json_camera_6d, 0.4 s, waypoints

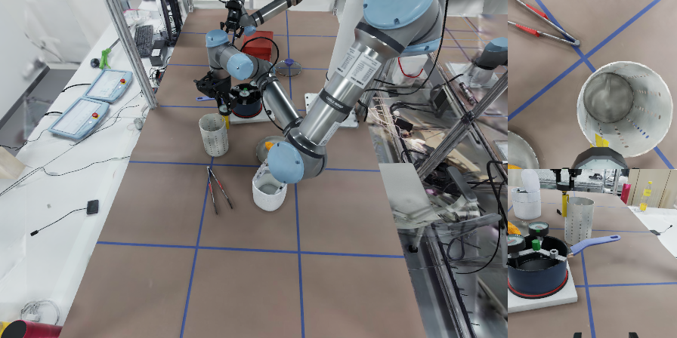R -139 -720 1468, -21 98 -3, -98 -21 0, 44. L -126 -261 1128, 0 58 82, -75 -54 38, 56. Camera 1017, 0 -57 -82
{"right": {"position": [-0.139, -0.720, 1.468], "rotation": [0.006, -0.030, -1.000, -0.978, -0.209, 0.000], "gripper": 0.044}, "left": {"position": [-0.126, -0.261, 1.128], "rotation": [-0.664, 0.610, -0.433, -0.748, -0.545, 0.379], "gripper": 0.056}}

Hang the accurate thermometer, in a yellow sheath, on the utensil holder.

{"right": {"position": [-0.140, -0.721, 1.468], "rotation": [0.005, -0.029, -1.000, -0.978, -0.210, 0.001], "gripper": 0.045}, "left": {"position": [-0.124, -0.250, 1.143], "rotation": [-0.661, 0.612, -0.434, -0.750, -0.540, 0.382], "gripper": 0.016}}
